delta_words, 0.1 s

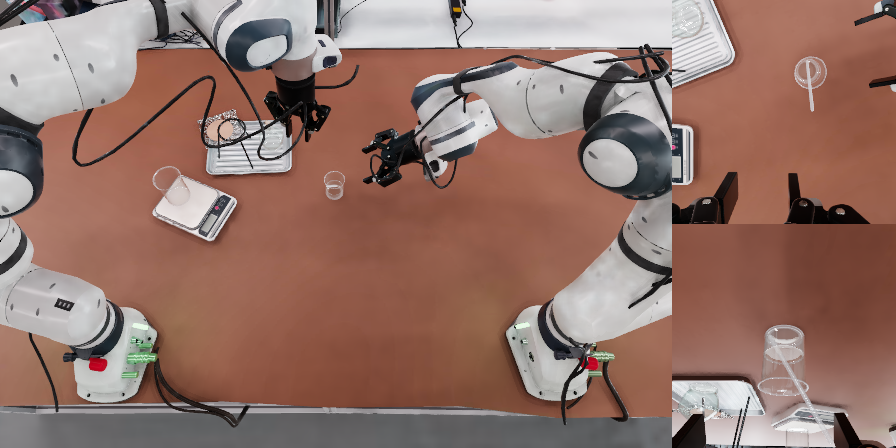R 75 976 638, -77 64 1, 1 3 -100, 89. L -83 768 590, -3 100 -8, 95 0 -32, 41. Camera 1105, 0 90 43, 100 0 0

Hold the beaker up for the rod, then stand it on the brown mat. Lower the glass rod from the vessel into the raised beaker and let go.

R right 6 up 1 near 7 tipnear 2 tipright 1 open 1 L right 0 close 1
